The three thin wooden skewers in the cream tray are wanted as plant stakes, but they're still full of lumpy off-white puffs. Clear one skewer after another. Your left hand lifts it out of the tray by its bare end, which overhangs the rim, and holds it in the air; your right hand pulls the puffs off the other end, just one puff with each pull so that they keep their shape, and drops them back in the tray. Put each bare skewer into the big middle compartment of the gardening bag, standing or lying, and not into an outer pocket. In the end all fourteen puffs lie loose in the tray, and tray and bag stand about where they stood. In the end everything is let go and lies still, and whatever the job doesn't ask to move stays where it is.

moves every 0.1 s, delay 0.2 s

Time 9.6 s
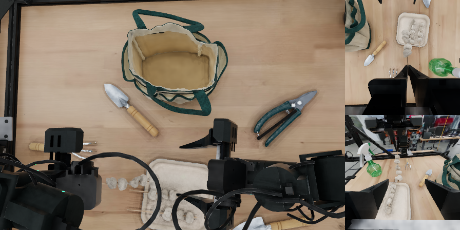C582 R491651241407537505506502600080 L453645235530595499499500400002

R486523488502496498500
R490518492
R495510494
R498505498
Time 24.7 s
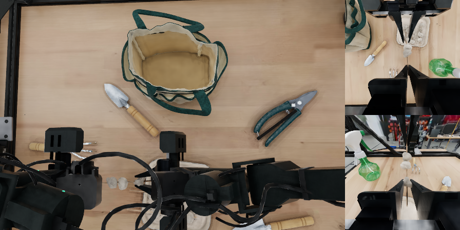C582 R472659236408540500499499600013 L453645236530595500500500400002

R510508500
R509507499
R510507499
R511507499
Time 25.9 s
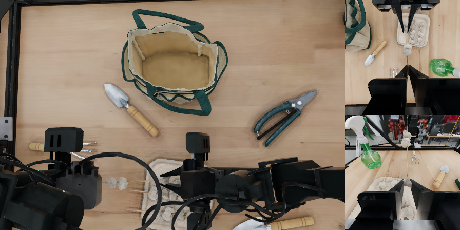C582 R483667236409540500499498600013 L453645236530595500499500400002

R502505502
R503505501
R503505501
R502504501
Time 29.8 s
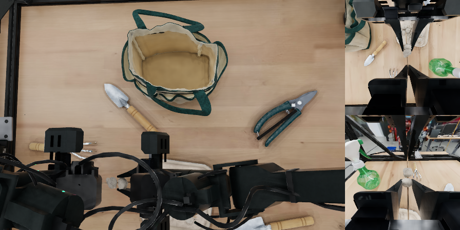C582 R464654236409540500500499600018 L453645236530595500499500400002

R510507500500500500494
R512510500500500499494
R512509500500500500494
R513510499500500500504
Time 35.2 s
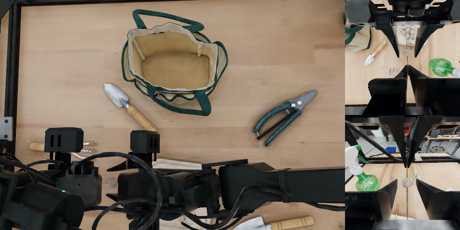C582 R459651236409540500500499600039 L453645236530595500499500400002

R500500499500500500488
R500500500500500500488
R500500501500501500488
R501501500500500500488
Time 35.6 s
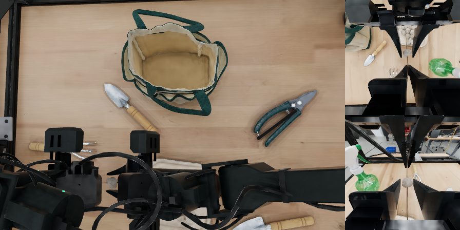C582 R459651236409541500500499600025 L453645236530595500499500400002

R503502500500500500490
R507506500500500499492
R511508500500500499494
R513509499500500500495
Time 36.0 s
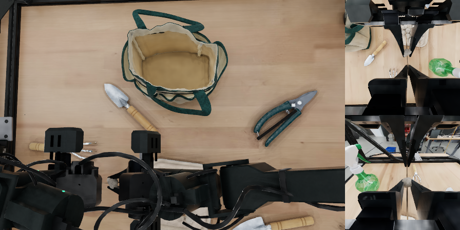C582 R460652236409540500500499600012 L453645236530595500499500400002

R513511500500500500495
R512510500500500500504
R513509499
R509507499
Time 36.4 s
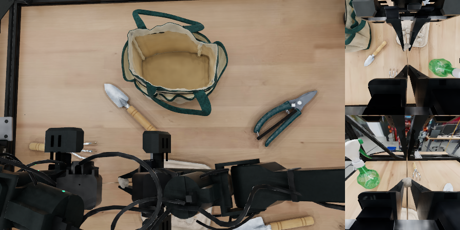C582 R465655236408540500499499600012 L454645236530595500499500400002

R509508500
R511509500
R513509499
R513510499
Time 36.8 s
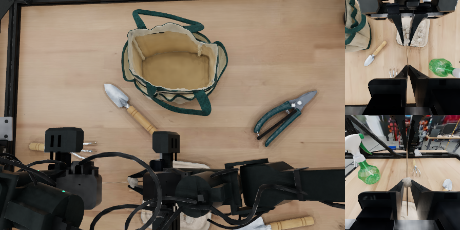C582 R469657236408540500500499600012 L453645236530595500499500400002

R513511499
R512510500
R508507500
R509506499
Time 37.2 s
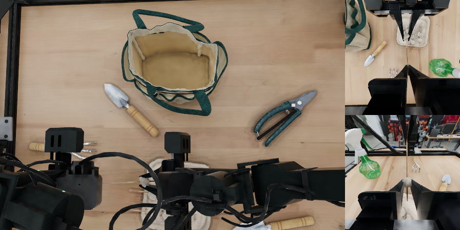C582 R474661236408540500500499600012 L453645236530595500499500400002

R511508500
R512509500
R511508500
R510508499
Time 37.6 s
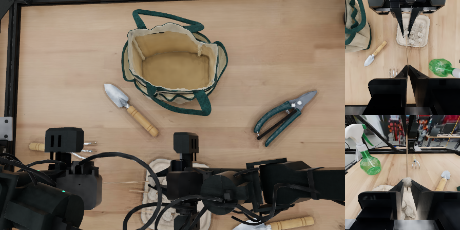C582 R478663236408540500499499600012 L453645236530595500499500400002

R509507499
R509506500
R508506499
R502504502
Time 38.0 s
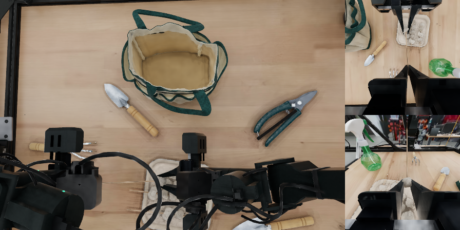C582 R481666236409540500499499600012 L453645236530595500499500400002

R498504502
R496504503
R497504503
R497504502
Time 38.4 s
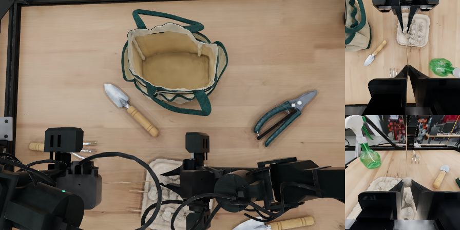C582 R482668236409540500500499600012 L453645236530595500499500400002

R497504502
R497503502
R497503502
R497503501
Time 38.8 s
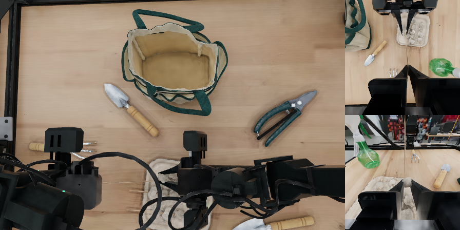C582 R481669237409540500500499600012 L453645236530595500499500400002

R497504503
R497503502
R497503502
R497503502
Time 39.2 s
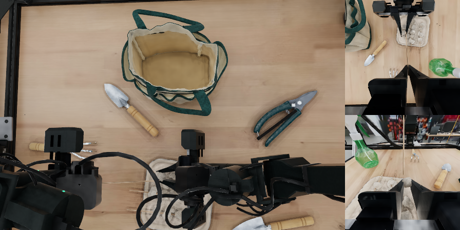C582 R480671238409540500500499600012 L453645236530595500499500400002

R497503502
R499503501
hold
hold
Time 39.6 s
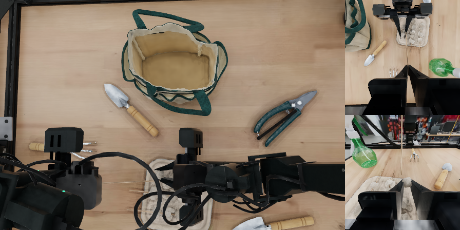C582 R479672239409540500500499600012 L453645236530595500499500400002

hold
R500499500500500500529
R500497500501500500529
R518487497500500500520
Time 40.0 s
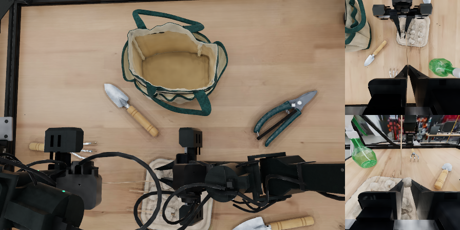C582 R479672239408540500500499600020 L453645236530595500499500400002

R535478494
R544473491
R543471492
R543470492
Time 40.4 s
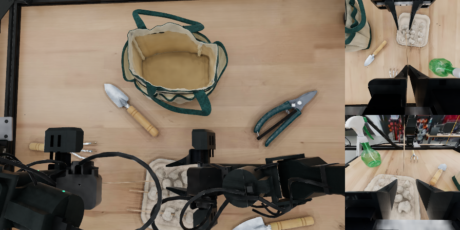C582 R488666237408540500499499600040 L453645236530595500499500400002

R544471492
R544471492
R544470493
R526482496
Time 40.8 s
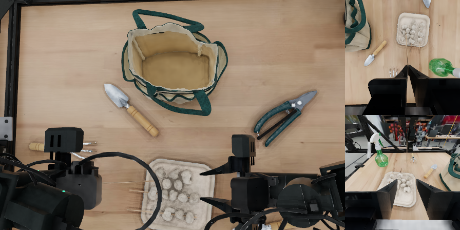C582 R505653234408540500499499600040 L453645236530595500499500400002

R508494499
hold
hold
hold
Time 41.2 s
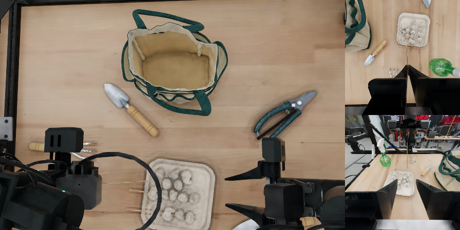C582 R513647233408540500500499600040 L453645236530595500499500400002

L501499500499498500500
L504495502496493499500
L508490505492487499500
L512485509489481499500
L515480512486475498500
L517476515483471497500
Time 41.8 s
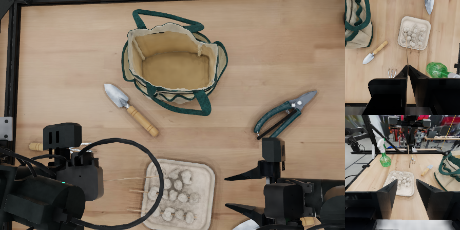C582 R513647233408540500500499600040 L456641237531595496515491402002

L518472519480467497500
L519469524478465497500
L518466527477464496500
L517464529476464496500
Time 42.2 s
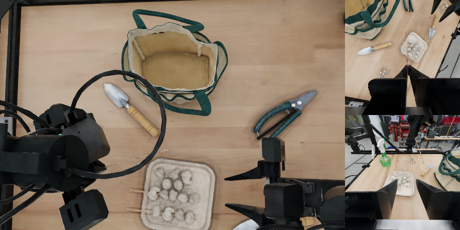C582 R513647233408540500500499600040 L464631245539591488555467423002

L514463530476464496500
L512464532476466496500
L509464532477468495500
L506466531478471495500
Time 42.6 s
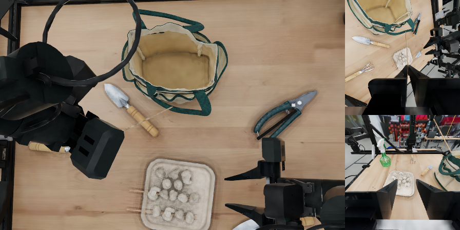C582 R513647233408540500500499600040 L469618255550585483578447466002

L503469528480475495500
L501473526482478496500
L500478521485482497500
L499484515489487497500
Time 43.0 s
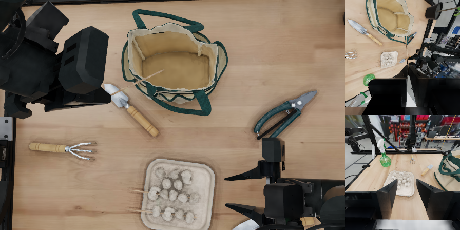C582 R513647233408540500500499600040 L471605268563576483578439514002

L500491509493493498500
L500496504497497499500
hold
hold
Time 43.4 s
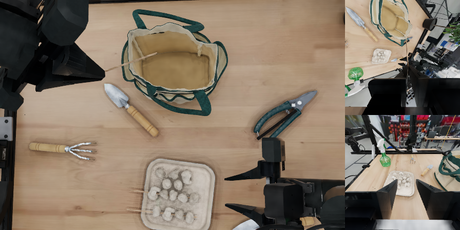C582 R513647233408540500500499600040 L471600273568572483572440535002

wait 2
L503505503499500502500
L513519510497500505500
L524538518493501509500
L530556524489501512500
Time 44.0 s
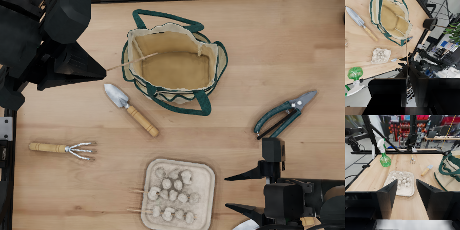C582 R513647233408540500500499600040 L473602275566573482574443536002

L530567526487500514500
L526572525487500514500
L519568522488500512500
L513558516490500509500
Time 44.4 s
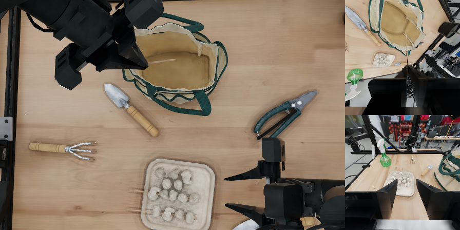C582 R513647233408540500500499600040 L483624283554579471581461543002

L507537509493500506500
L503514504497500502500
L501502500
hold
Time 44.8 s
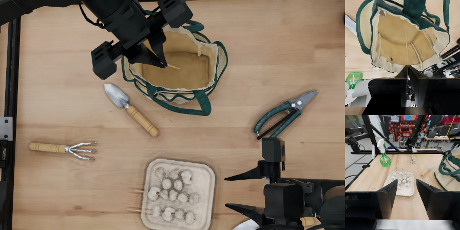C582 R513647233408540500500499600040 L487644289544581461585476548002

hold
hold
hold
L500499501500500500526
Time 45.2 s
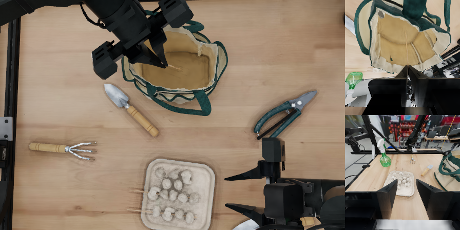C582 R513647233408540500500499600040 L487644289545580461585476548002

L500499500500500500526
L500498500500500500519
L500498500
L495484495503505498500
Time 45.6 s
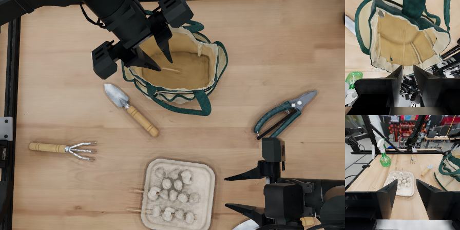C582 R513647233408540500500499600040 L487644289545580461585476548024

L489472490507509495500
L485464487508511494500
L485463487508511494500
L492477492505507497500
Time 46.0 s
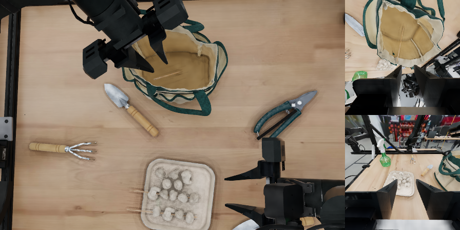C582 R513647233408540500500499600040 L484635286545581461587469538026

L497492497502503499500
hold
hold
hold
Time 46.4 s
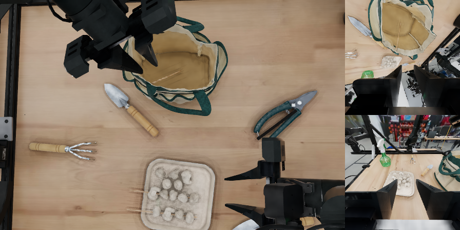C582 R513647233408540500500499600040 L482629284545581462589465530026

hold
L501502499501501500500
L503505493504505498500
L504510486508511495500
L506516479511516493500
L506520473514521491500
L505524467517525489500
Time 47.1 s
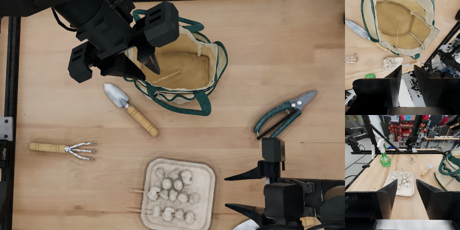C582 R513647233408540500500499600040 L483632280544582463590460519026

L503526462519528488500
L500529458520530487500
L496531457521531485500
L492532456521532484500
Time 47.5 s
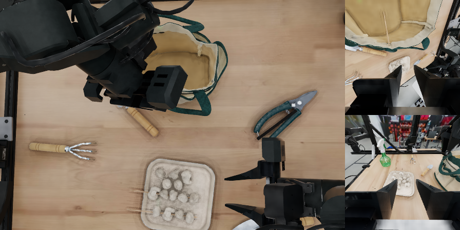C582 R513647233408540500500499600040 L484642266544583466582447477026

L488531456521532484500
L484530458521531484500
L481528461520530484500
L479526466518527485500
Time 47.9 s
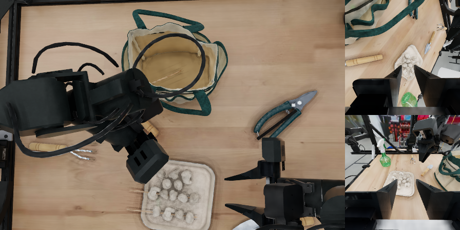C582 R513647233408540500500499600040 L479656246548582469543447427026

L478523470516524486500
L479519476514521488500
L482515481511517490500
L486510487508513492500
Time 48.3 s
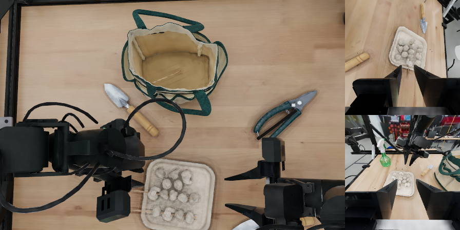C582 R513647233408540500500499600040 L470666234553579469504462408026

L491506493505507495500
L497502497502503498500
hold
hold
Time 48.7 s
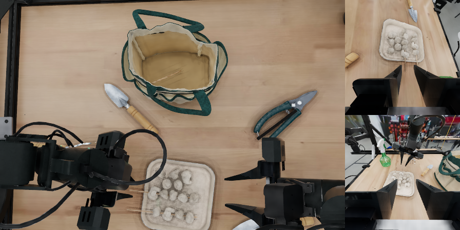C582 R513647233408540500500499600040 L466669230555578468489469406026

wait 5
L501503499
L501507499501500501500
L501508499
L501507499502500501500
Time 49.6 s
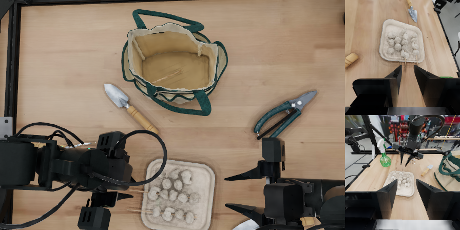C582 R513647233408540500500499600040 L467669230555578468489469406026

L501507499
L501506498
L501506499501500501500
L500506499
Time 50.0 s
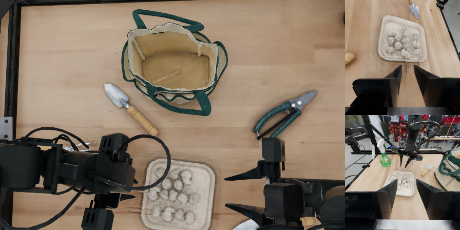C582 R513647233408540500500499600040 L467672230554579470489471405026

L501505499
L501505499501501500500
L501505499
L500505499501500501500
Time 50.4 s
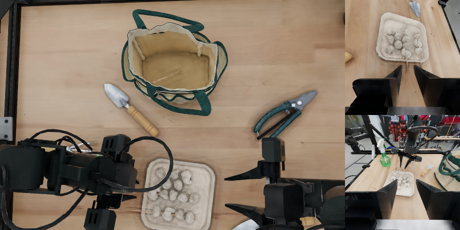C582 R513647233408540500500499600040 L468674229553579470489472405026

L500505499
L500505499
L501504499501500501500
L501505499
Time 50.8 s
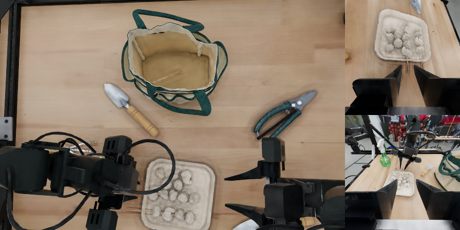C582 R513647233408540500500499600040 L468676229552580471489473404026

L501504500
L500502500
hold
hold
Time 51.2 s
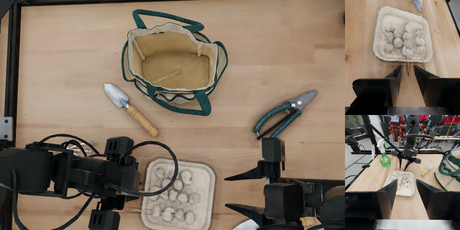C582 R513647233408540500500499600040 L468677228551581472489473404026

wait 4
L500501500501501500475
L500501499501501500475
L500501499500500500486
hold
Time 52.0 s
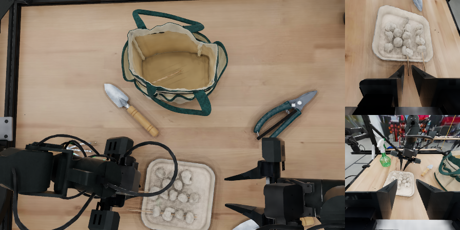C582 R513647233408540500500499600040 L468678228551581472489474404008

hold
hold
L500494500
L500489500
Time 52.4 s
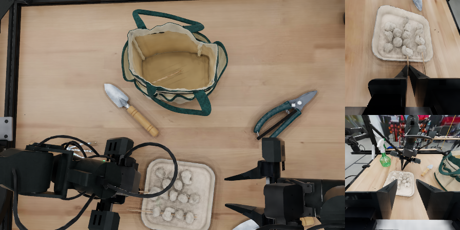C582 R513647233408540500500499600040 L468678228551581472489474404002

L500477500
L499469500
L499474504507504501500
L499483508513507501500
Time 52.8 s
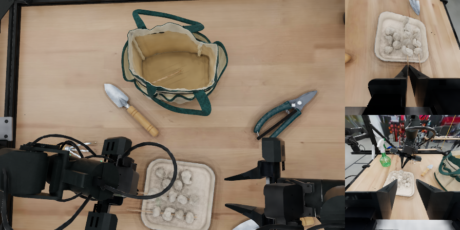C582 R513647233408540500500499600040 L468672228551581472489474404002

L499488511516509502500
L499489511515509502500
L500488510515510502500
L500488510516510502500
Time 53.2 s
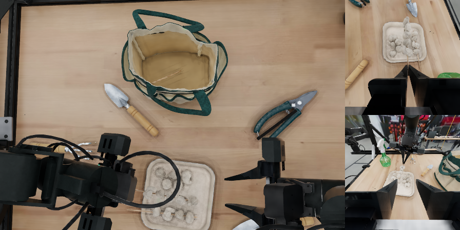C582 R513647233408540500500499600040 L467664232546587482479491403002

L499488510516509502500
L499488511516509502500
L499489511515509503500
L499489511515510503500
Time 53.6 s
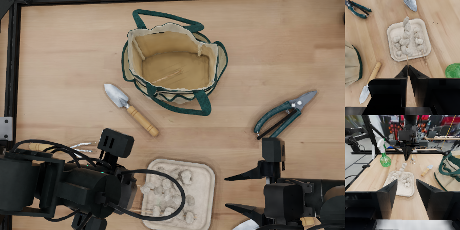C582 R513647233408540500500499600040 L467660235542591493467508406002

L500488510515510502500
L500488510516509502500
L500488510516509502500
L499489510515509502500
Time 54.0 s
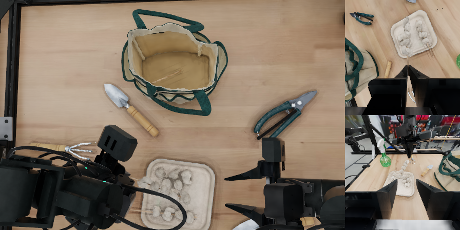C582 R513647233408540500500499600040 L467656239538592506454525415002

L499488510515510502500
L499488511516509503500
L500488510516509503500
L500488510515509502500
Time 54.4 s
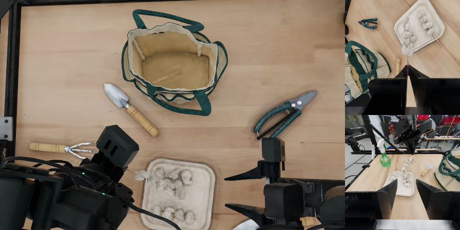C582 R513647233408540500500499600040 L466650244537590522440542431002

L500488511515510502500
L499488510516510502500
L500492506510506501500
L500497502503502501500
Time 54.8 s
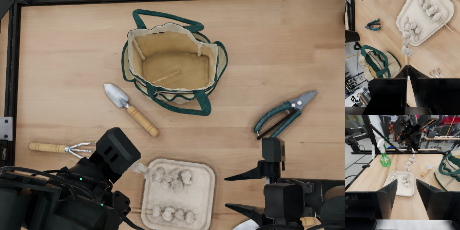C582 R513647233408540500500499600040 L466646248538586534432551447002

hold
hold
hold
hold
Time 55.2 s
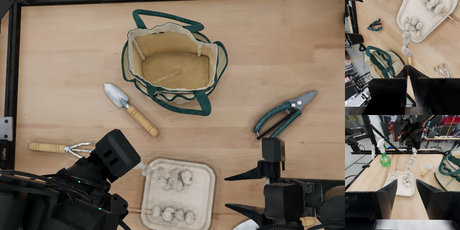C582 R513647233408540500500499600040 L466645249538585537429553453002

R497501501500502499500
R488505502499507498500
R478512503498513497500
R470519504498518497500
R466525503499521498500
